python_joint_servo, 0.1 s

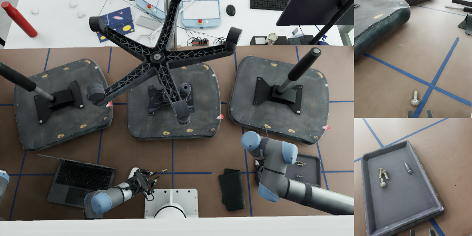R joints 23 -89 123 -119 105 -174, 232 -491 79, -22 -56 -80, -85 51 -13, 21. L joints 4 -102 -97 -161 -63 -20, 187 82 43, 36 -65 -67, -87 -49 0, 21. Camera 124 -29 1131, 32 0 -95, -2 -100 0
right.servo_j([0.410, -1.559, 2.143, -2.082, 1.825, -3.045])
right.gripper.move(0.021)
left.servo_j([0.072, -1.786, -1.696, -2.815, -1.093, -0.351])
left.gripper.move(0.021)

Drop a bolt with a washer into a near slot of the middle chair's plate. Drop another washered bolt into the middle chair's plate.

right.servo_j([0.391, -1.669, 2.110, -2.068, 1.647, -3.393])
